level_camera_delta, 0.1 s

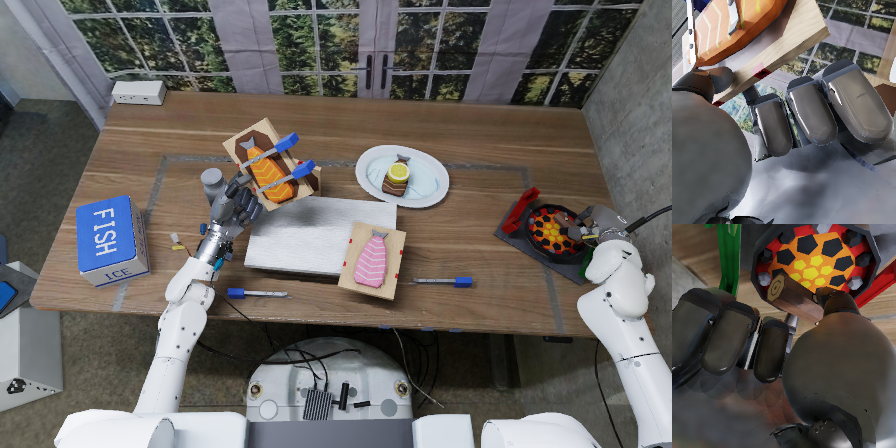R 554 871 498, -14 95 29, -89 1 -45, 23, tips -54 -144 235, -54 -178 235, -25 -143 134, -4 -144 128, 9 -151 122. L -169 731 543, 71 -69 15, 31 49 82, 8, tips -75 150 218, -74 165 218, -40 140 131, -21 144 128, -4 149 121. Camera 986, 1 86 50, 100 -1 0

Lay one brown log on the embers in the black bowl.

R513501521502504501477t500500500i500501500 L500500500500500500492t500500500i500500500r500500500l500500500
